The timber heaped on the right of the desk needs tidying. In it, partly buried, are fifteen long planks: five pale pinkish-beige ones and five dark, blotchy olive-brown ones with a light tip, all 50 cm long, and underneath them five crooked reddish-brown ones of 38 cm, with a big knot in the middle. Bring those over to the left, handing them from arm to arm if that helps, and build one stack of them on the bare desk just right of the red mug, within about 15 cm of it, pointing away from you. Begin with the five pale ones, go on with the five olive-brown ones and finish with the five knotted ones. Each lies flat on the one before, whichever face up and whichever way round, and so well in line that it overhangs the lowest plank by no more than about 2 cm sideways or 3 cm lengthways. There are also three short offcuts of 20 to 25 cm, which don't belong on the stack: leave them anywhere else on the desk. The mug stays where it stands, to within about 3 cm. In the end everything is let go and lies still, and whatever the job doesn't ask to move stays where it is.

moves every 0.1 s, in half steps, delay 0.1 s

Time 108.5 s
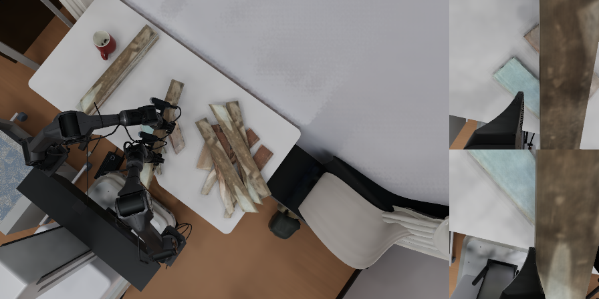C585 R420838270501600498595499469062 L430834304498600499594501466089

R498486514 L506524495
R496486515 L506514495
R498488514 L505508494
R497490510 L504504495
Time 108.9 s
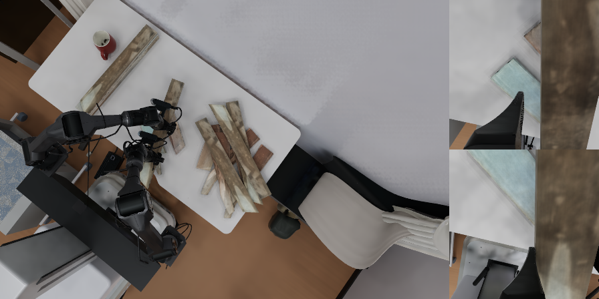C585 R420837271500600498595499468062 L431836304498600499594501466089

R499494506 L504504495
R500496503 L504502495
R500496503 L504502495
R498496501 L504502495
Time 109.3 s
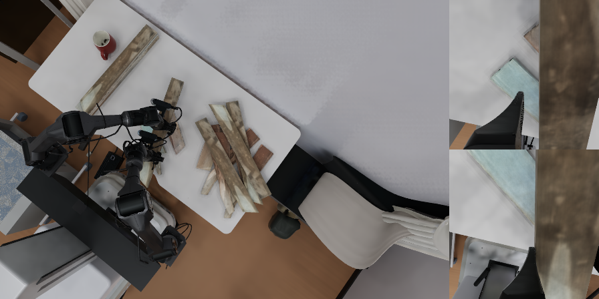C585 R420837272500600499595499468062 L431837304498600499594501466089

L502502496
L502500496
hold
hold
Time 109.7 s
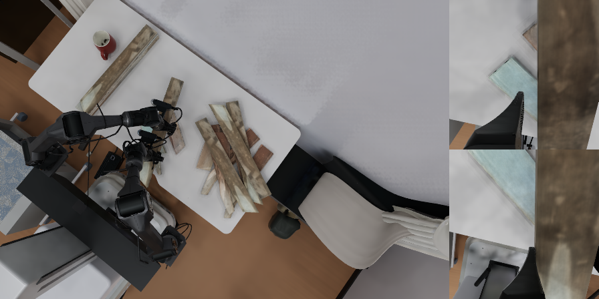C585 R420836272500600499595500468062 L431837303499600499594501466089

hold
hold
L501500502500500500460
L501500502500500500460
L500500500500500500460
